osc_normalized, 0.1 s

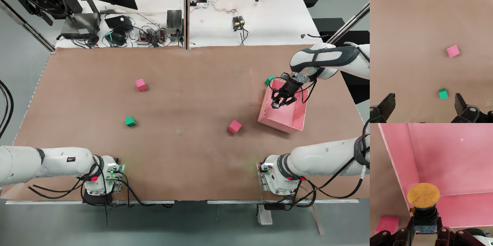R 352 -535 148, -41 23 -88, -47 -89 -1, 32. L 503 491 555, 5 2 -100, 7 -100 -1, 85. Camera -52 20 935, 35 1 -94, 0 -100 -1

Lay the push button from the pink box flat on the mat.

[0.010, 0.090, -0.001, 0.000, 0.001, -0.012, 0.99, 0.000, 0.000, 0.000, 0.000, 0.000, 0.000, -0.99]
